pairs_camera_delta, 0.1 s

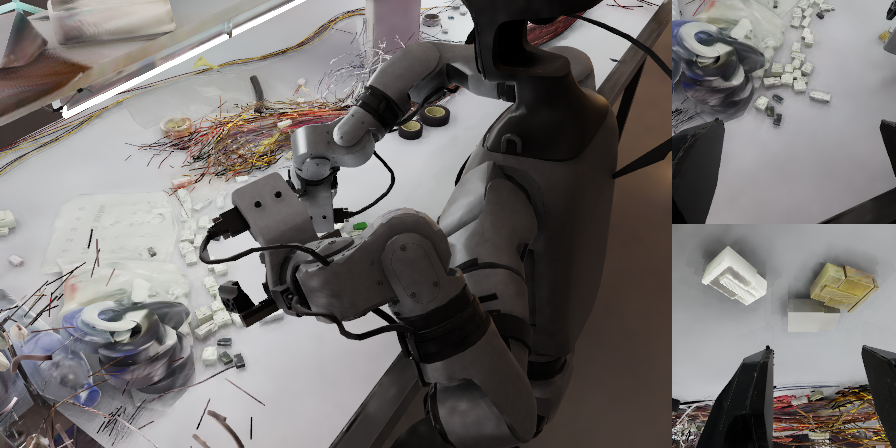R -41 -39 1038, -7 36 93, -99 9 -11, 45. L -69 49 631, -43 4 90, 81 -42 41, 80. Camera 656, 0 -78 -63

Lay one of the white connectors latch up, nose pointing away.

R: position x=+1 y=+6 z=+4 rotation rx=-0.4 ry=+0.9 rz=+0.1 grip=-1
